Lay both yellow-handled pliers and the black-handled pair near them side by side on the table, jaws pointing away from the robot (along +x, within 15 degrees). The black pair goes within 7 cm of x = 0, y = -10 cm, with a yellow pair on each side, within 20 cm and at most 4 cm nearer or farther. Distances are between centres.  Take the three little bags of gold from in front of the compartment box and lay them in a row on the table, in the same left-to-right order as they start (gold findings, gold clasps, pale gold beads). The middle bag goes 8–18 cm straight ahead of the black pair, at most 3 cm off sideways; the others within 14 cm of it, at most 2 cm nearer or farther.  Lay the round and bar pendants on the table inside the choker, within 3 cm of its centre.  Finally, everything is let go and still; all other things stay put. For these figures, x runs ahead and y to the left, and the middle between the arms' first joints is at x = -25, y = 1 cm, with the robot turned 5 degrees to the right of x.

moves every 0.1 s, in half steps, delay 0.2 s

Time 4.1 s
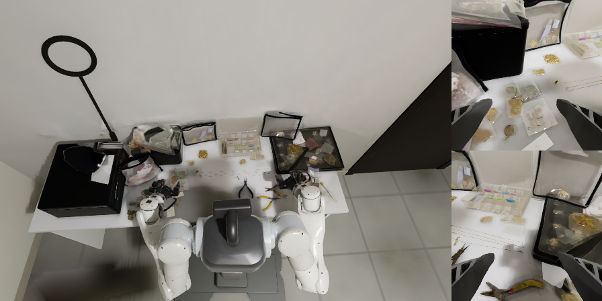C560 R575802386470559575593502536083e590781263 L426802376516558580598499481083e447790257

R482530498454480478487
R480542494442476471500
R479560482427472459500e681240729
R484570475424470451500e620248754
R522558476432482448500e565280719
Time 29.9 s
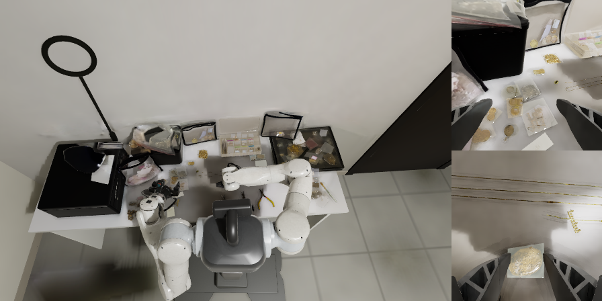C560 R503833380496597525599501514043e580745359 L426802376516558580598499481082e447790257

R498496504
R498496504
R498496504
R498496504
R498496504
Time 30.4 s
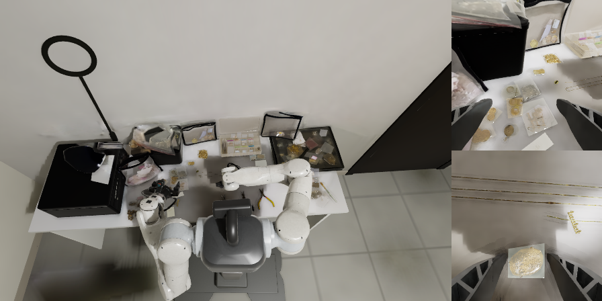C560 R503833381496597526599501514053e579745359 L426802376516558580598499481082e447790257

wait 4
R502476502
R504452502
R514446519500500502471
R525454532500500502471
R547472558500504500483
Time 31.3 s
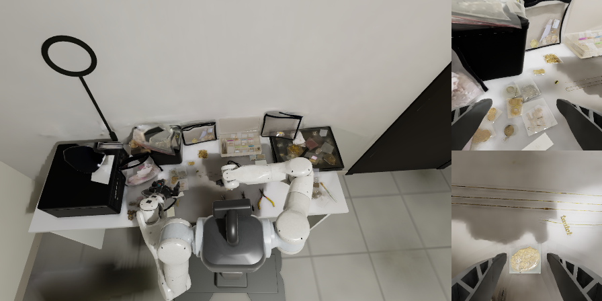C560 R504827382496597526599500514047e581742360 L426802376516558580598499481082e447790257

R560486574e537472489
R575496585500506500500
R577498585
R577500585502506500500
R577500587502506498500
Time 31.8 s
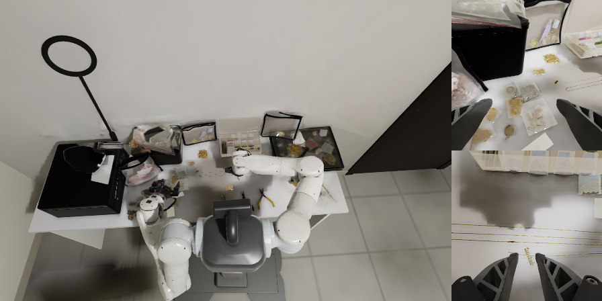C560 R517822398496597525599501512025e589736357 L426802376516558580598499481082e447790257

R577504585
R577506587500504500500e509512493
R568512572e505520494
R553520555
R526516526
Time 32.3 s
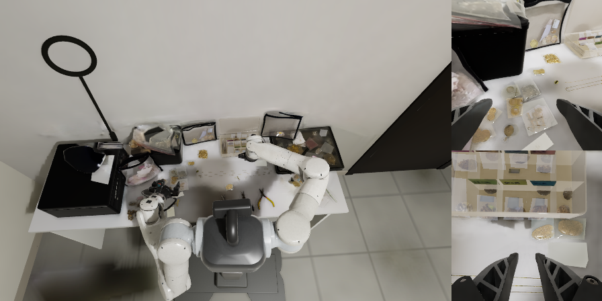C560 R535822419497596526599501510025e593735355 L426802376516558580598499481082e447790257

R509508507
R498504496
R498504496
R498504496
R500504496
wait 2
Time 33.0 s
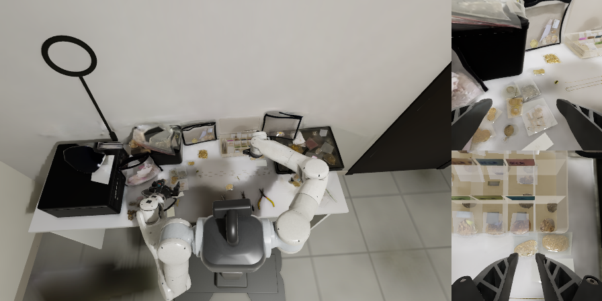C560 R540824425497597526600501509025e593737355 L426802376516558580598499481082e447790257

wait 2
R499518508500504498500
R499538516500506498500
R499540514
R505532512
R503518508
R502512502
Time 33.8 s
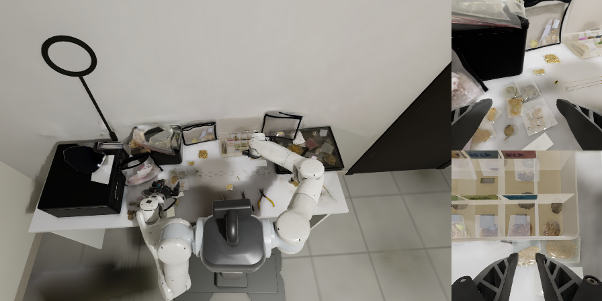C560 R540830427498597526600500507025e590740356 L426802376516558580598499481082e447790257

R500508500
R500506500
R500506502
R502506500
R494506495
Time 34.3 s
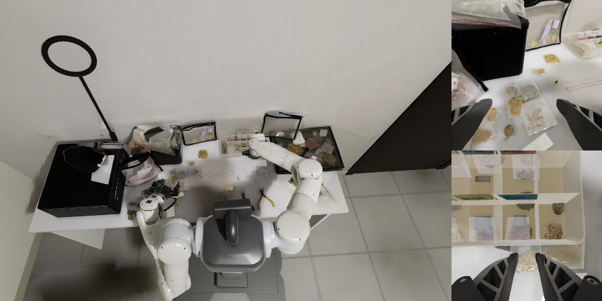C560 R540832427498597526600500507025e589741357 L426802376516558580598499481082e447790257

R489506491
R485504487
R481504484
R487496489
R493486493
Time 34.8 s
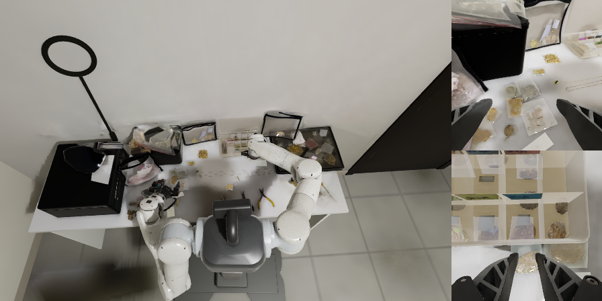C560 R538832427499596527600500506025e588741357 L426802376516558580598499481082e447790257

R496488498500500502532
R500490504500500502532
R500496502500500500519
R500496504
R500496504
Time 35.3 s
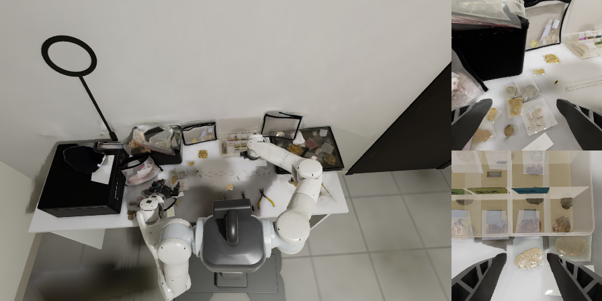C560 R537831425498597525600500507054e589741357 L426802376516558580598499481082e447790257

R498496504
hold
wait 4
R502506502500502500491
R506510503500502500491
R504512498500502500495
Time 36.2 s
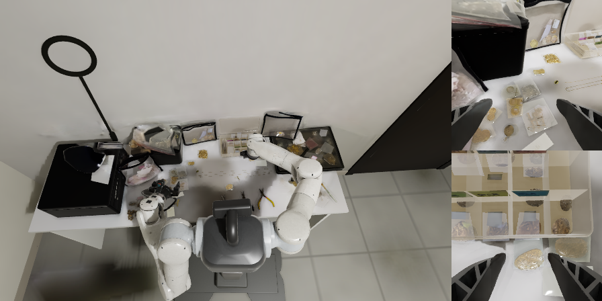C560 R537830426498597526600500506054e588741357 L426802376516558580598499481082e447790257

R502512498
R502512496
R502510496
R500510496
R500510498
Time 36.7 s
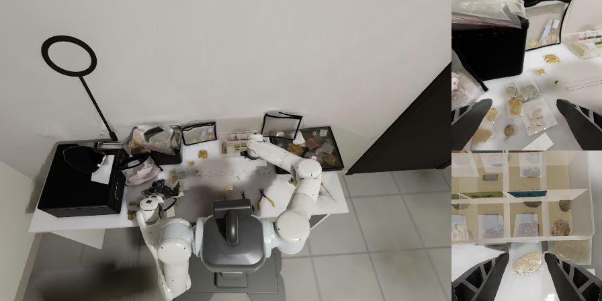C560 R537832426498596526600500505047e588741357 L426802376516558580598499481082e447790257

R500508498500498500480
R502506498500498500480
R502504496498500500488
R503504494498500500491
R502504496498500500491
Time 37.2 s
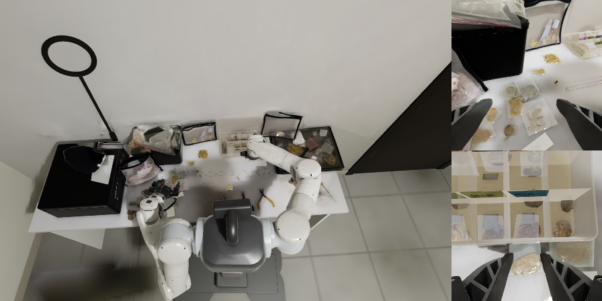C560 R537833427498596527600501505036e588742357 L426802376516558580598499481082e447790257

R502504496498500500491
R502504496
R500504496
R500504496
R500504496
R500504496
R500504498
R500504498
R500504498
R500504498
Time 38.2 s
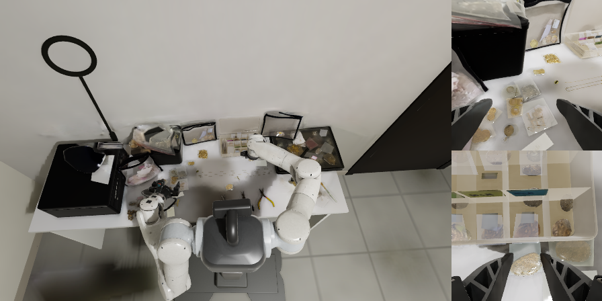C560 R537833426498597526600501505036e588741357 L426802376516558580598499481082e447790257

R500504498
R500504498
R500504498
R500504498
R500496498
R500490498
R499472488
R496454482
R479450460504496502490
R465458439504494502490
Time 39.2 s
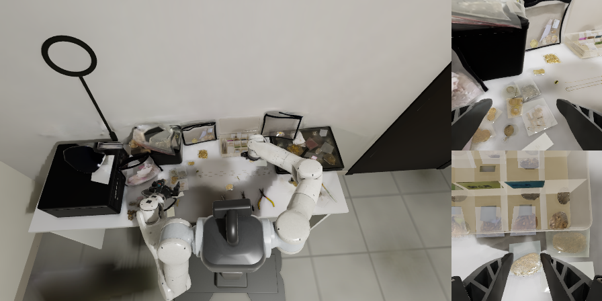C560 R538831423499597524600500505036e590741356 L426802376516558580598499481082e447790257

R451472415502492502490
R446480409504492502490e522514484
R446488403502492502490e515522485
R447494399500494502490
R450498409502494502490
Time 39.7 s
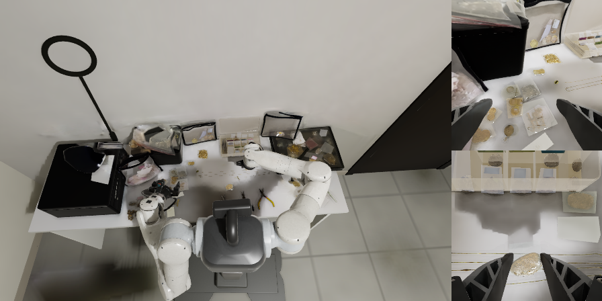C560 R530825404498597525600500509036e596740353 L426802376516558580598499481082e447790257

R455502418502494502490
R467516441
R475524462500496500490
R489526483
R494522497
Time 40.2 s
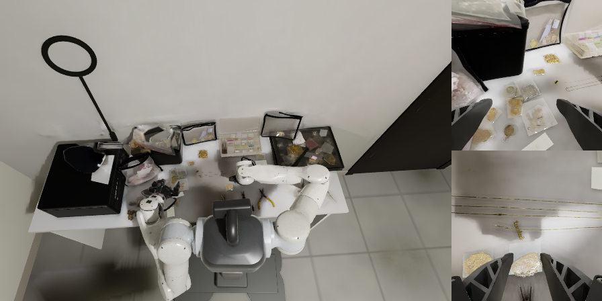C560 R520827384496597525599501512036e596744352 L426802376516558580598499481082e447790257

R497516506
R497512506
R497504506504500502514
R497498506504500502512
R498496504502500500508e498490504
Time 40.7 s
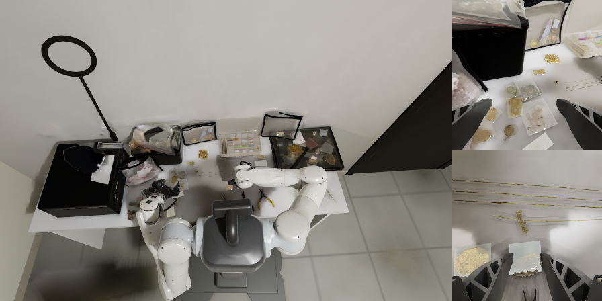C560 R519833383496597525599500513038e594747352 L426802376516558580598499481082e447790257

R495494506e497490506
R495494506
R497496506
R499496506
R500498504
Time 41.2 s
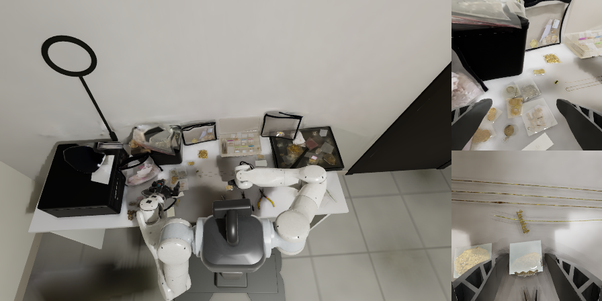C560 R519833383496597525599500514047e594746352 L426802376516558580598499481082e447790257

hold
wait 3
R500476502
R502454502
R510446519500500502528
R521454530500500502528
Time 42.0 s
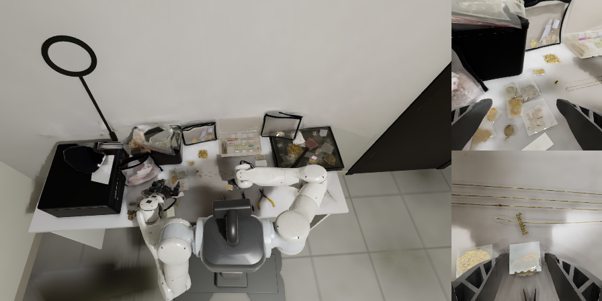C560 R519830383497597526599500513047e595745352 L426802376516558580598499481082e447790257

R541468556502502500517
R554482573
R565492586
R566496588500504500500
R570498589
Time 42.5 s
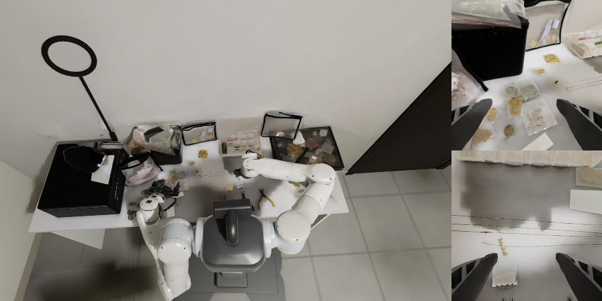C560 R528822395496597526599501514075e600739350 L426802376516558580598499481082e447790257

R570498589500504500500
R569502586
R567504586502506500500
R554510571
R545514556
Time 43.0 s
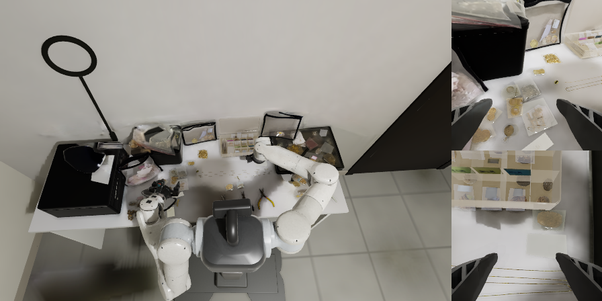C560 R545822417496597526599501512075e601737350 L426802376516558580598499481082e447790257

R524510528
R509506507
R498502498
R498502496
R498502496
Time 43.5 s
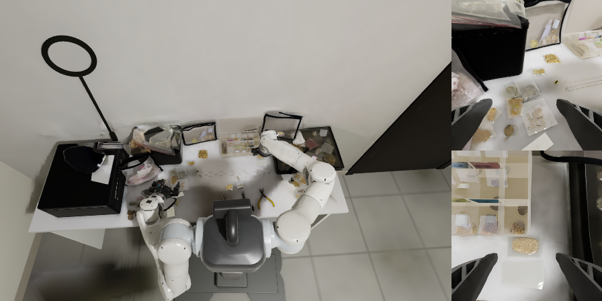C560 R552824426496596526600501510075e599738351 L426802376516558580598499481082e447790257

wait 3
R499522508498500500490
R499540516498500500490
R501542514500500498494
R503534510
R501522506
R502512502
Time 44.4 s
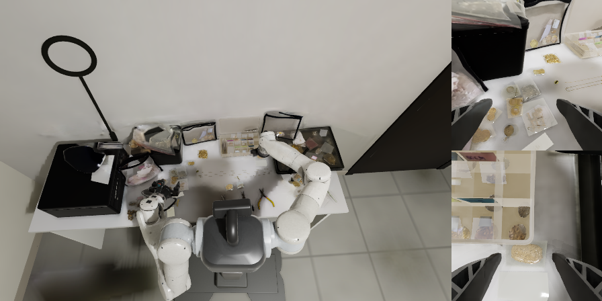C560 R552830429496597526599501510066e596740353 L426802376516558580598499481082e447790257

R502508500
R500506500
R500506500
R500506502e495490506
R502504502500500500476e495488506
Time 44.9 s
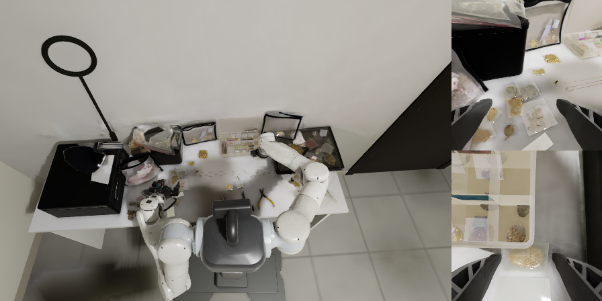C560 R552833429497597526599501510066e595741353 L426802376516558580598499481082e447790257

R502502500500500500476
R500502500500500500486
R500502500500500500489
R500502498500500500489
R500502500500500500489
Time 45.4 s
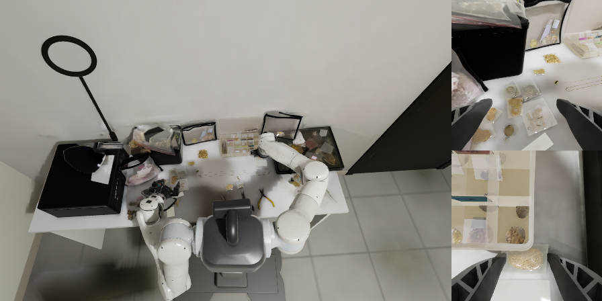C560 R552833429497596526599501510053e595740354 L426802376516558580598499481082e447790257

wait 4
R500494500
R500488500
R499470490
R498456482
R484456456500498500490
R474462431
R462476410502494502490
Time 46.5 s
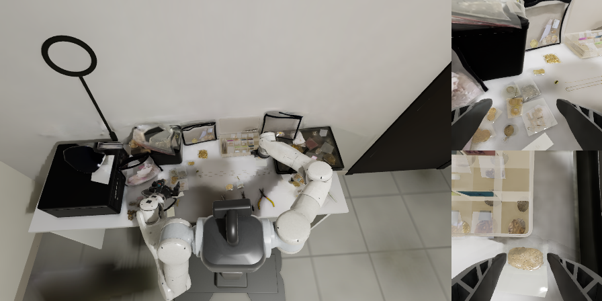C560 R552828425497597525600500510053e598738352 L426802376516558580598499481082e447790257

R458486402502494502490
R457494396500494500490
R457498394500494500490
R460506402500494502490e518522478
R466510411e512526481
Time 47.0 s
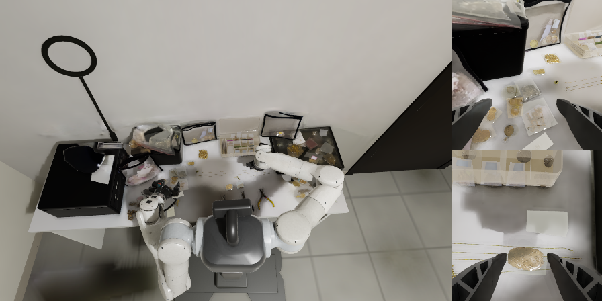C560 R543824403496596526599500512053e606736346 L426802376516558580598499481082e447790257

R475520438498496500490
R482528458
R494530481
R499528492
R500520502
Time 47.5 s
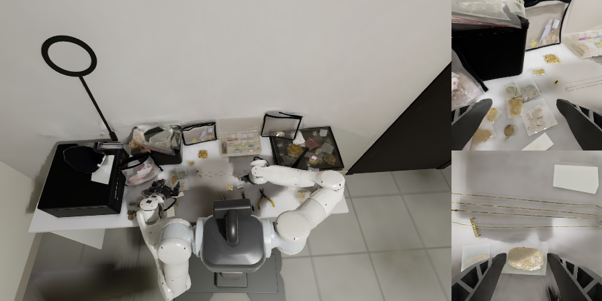C560 R537828386495597525599501516053e608740343 L426802376516558580598499481082e447790257

R500516500
R500508502502500500514
R502504502502500500512
R502500502500500500509
hold
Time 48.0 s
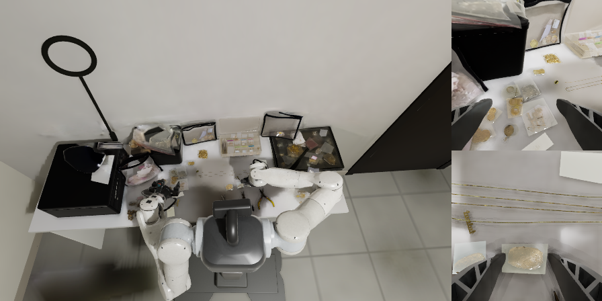C560 R536832385495597525599501516060e607742343 L426802376516558580598499481082e447790257

hold
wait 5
R500476502
R500456502
R508432499494500499516
R518422496488500499516
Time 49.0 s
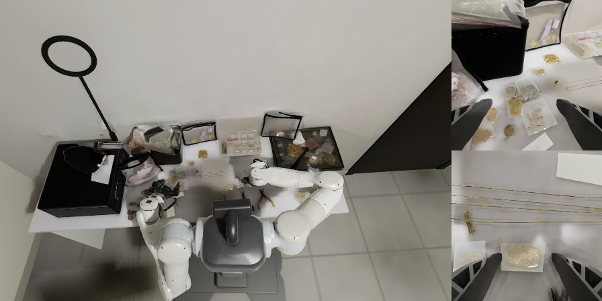C560 R537830385496597525599500516064e608741343 L426802376516558580598499481082e447790257

R534418499480500498509
R547422496472500496500
R546434502476502496500
R538446503482502496500
R520472502490500497500
